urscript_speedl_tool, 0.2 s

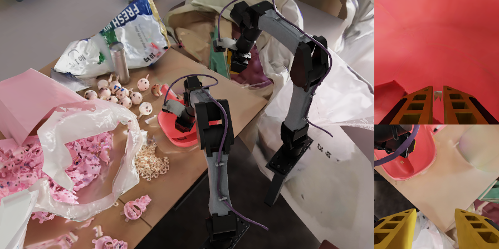R 159 917 960, -38 92 -9, -4 8 100, 47. L -25 1113 833, -34 93 16, 41 0 91, 9. Camera 1137, 0 80 60, 100 0 0

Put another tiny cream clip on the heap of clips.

speedl(in_tool([0.070, -0.053, 0.119, 0.42, -0.16, -0.94]), a=5) # right
rq_move(139) # right
speedl(in_tool([0.091, -0.036, -0.212, -0.03, 0.02, 0.03]), a=5) # left
rq_move(255) # left
